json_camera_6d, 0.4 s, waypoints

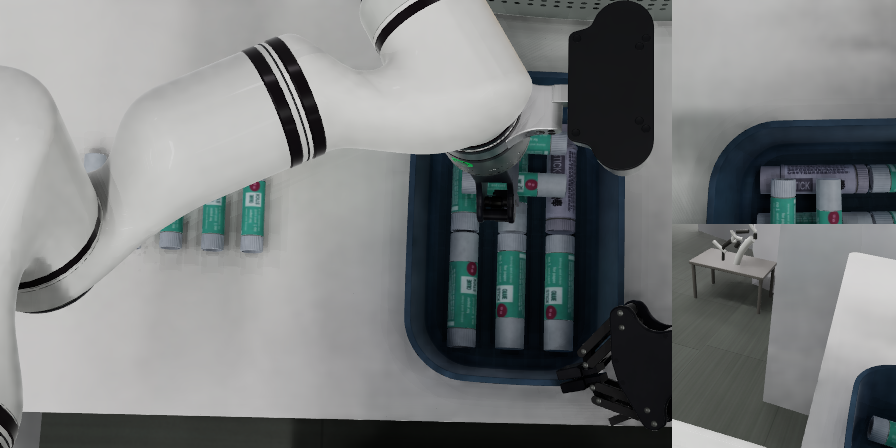R 176 113 818, -74 26 62, -28 -96 6, 3. L 130 -37 841, 25 16 96, -7 99 -14, 28. Camera 903, -12 -18 -98
{"right": {"position": [0.176, 0.113, 0.818], "rotation": [-0.612, 0.130, -0.780, -0.280, -0.958, 0.060], "gripper": 0.003}, "left": {"position": [0.130, -0.037, 0.841], "rotation": [0.967, 0.030, -0.255, -0.068, 0.987, -0.143], "gripper": 0.028}}

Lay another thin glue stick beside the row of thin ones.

{"right": {"position": [0.177, 0.113, 0.818], "rotation": [-0.617, 0.125, -0.777, -0.269, -0.961, 0.059], "gripper": 0.000}, "left": {"position": [0.137, -0.033, 0.871], "rotation": [0.967, 0.036, -0.253, -0.073, 0.988, -0.139], "gripper": 0.025}}
